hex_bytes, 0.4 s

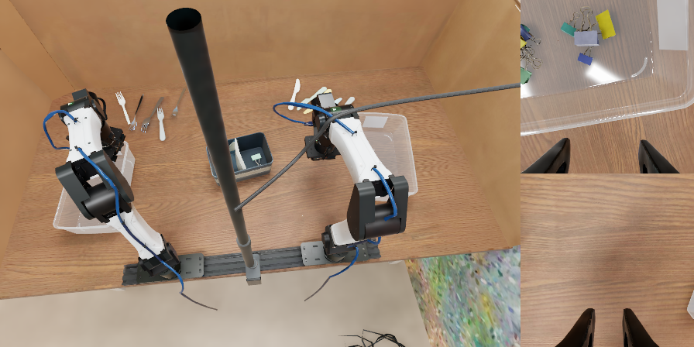R 164 801 474, -1 99 16, 100 0 10, 19. L -479 805 488, -17 98 7, 15 -4 99, 45. Camera 965, -2 89 46, 100 2 0

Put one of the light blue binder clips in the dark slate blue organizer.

800800800800800800CA79FE7529A188A80E68182D
